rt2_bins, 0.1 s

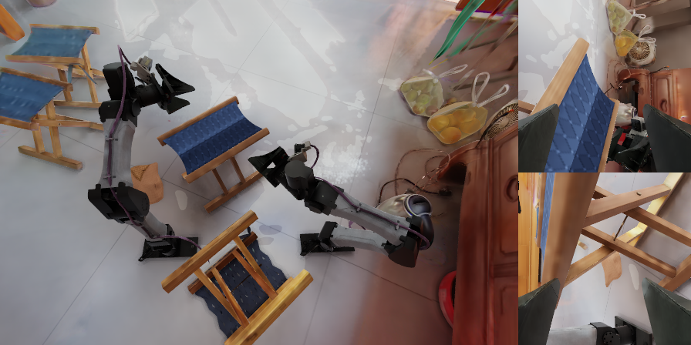R 213 -40 284, 80 53 -27, -2 -43 -90, 81. L 411 187 408, 61 -76 -25, -16 -42 89, 81. Camera -182 -21 990, 46 -3 -89, -3 -100 1

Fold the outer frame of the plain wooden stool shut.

0 128 135 130 140 126 125 21 130 125 128 117 132 123 20
